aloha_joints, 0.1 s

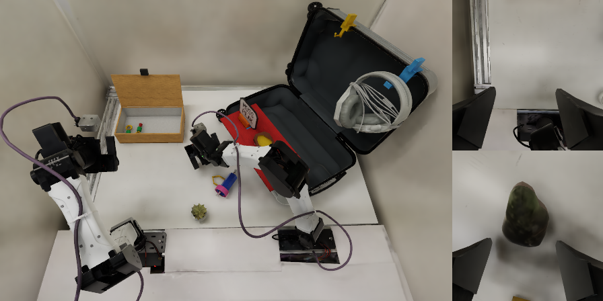R joints 51 121 81 -10 15 16, 344 73 31, 59 32 -74, 49 -87 2, 86. L joints 30 55 76 -73 19 22, 192 368 278, 67 2 -74, 3 -100 0, 80. Camera -180 5 950, 52 -2 -86, -2 -100 2
[0.530, 0.958, 1.332, -1.275, 0.327, 0.387, 0.92, 0.893, 2.115, 1.414, -0.183, 0.261, 0.285, 0.99]

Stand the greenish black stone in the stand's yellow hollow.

[0.530, 0.958, 1.332, -1.275, 0.327, 0.387, 0.93, 0.878, 2.153, 1.465, -0.149, 0.247, 0.265, 1.00]
